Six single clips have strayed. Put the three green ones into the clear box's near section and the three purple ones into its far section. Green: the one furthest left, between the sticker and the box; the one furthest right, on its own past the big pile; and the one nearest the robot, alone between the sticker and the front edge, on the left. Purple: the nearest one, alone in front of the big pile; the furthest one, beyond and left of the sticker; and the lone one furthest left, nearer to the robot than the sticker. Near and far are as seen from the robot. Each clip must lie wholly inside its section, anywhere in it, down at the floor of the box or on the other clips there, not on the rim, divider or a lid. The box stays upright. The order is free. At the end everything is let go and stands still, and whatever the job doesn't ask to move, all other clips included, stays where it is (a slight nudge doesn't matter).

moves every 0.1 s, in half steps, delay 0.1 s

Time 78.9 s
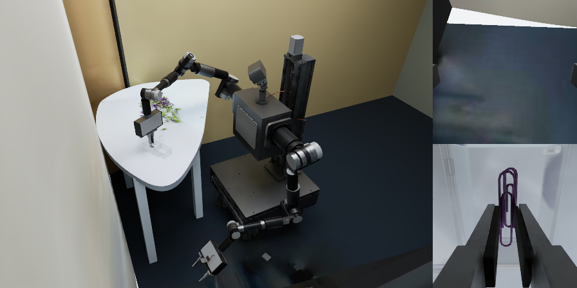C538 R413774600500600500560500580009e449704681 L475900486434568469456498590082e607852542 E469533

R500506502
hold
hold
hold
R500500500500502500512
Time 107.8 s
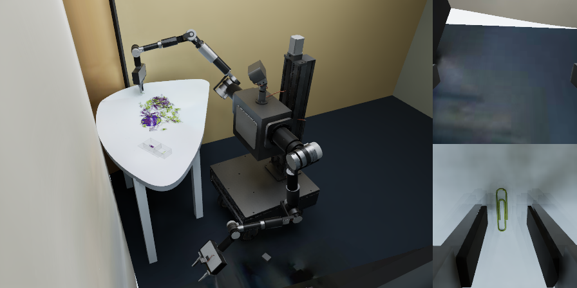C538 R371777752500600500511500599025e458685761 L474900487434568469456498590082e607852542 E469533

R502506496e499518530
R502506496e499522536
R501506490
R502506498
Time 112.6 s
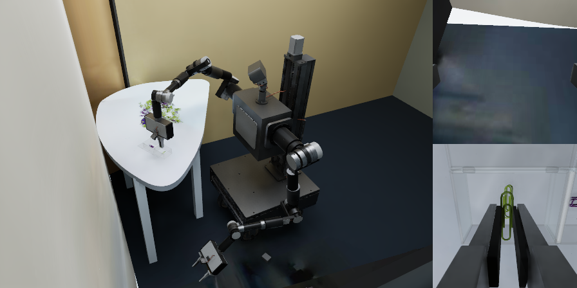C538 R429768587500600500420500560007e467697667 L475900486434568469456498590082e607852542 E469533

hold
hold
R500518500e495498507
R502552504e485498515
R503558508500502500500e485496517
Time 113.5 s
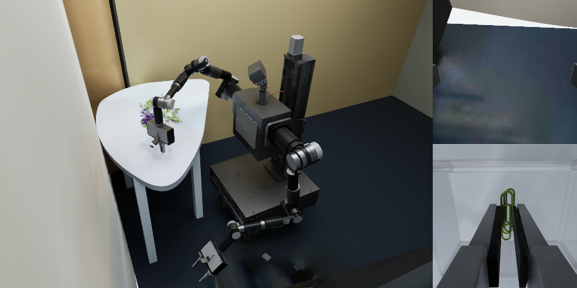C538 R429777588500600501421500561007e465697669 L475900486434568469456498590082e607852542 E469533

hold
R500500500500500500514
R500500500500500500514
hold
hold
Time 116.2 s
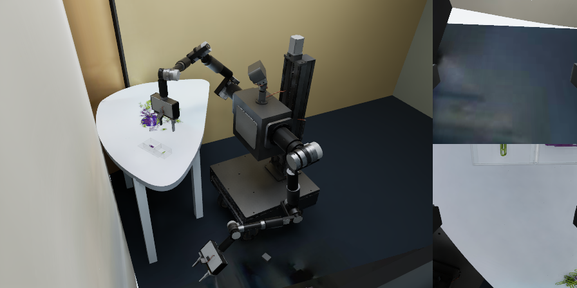C538 R437746599500600500421500561082e467685681 L475900486434568469456498590082e607852542 E469533

hold
hold
hold
hold
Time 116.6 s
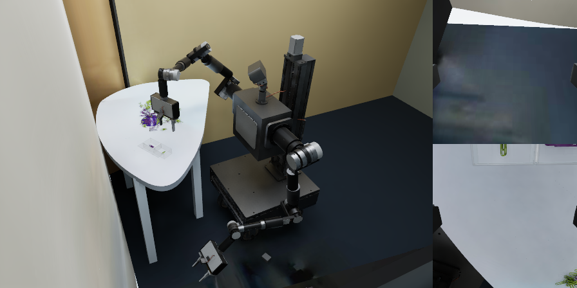C538 R437746599500600500421500561082e467685681 L475900486434568469456498590082e607852542 E469533

hold
hold
hold
hold
hold
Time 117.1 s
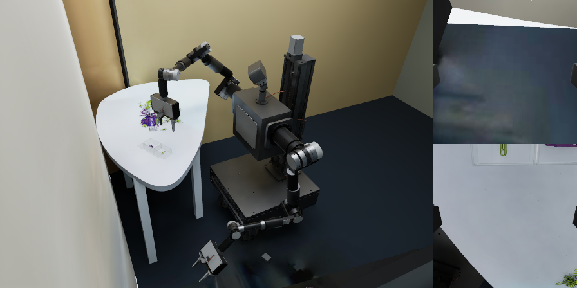C538 R437746599500600500421500561082e467685681 L475900486434568469456498590082e607852542 E469533

done
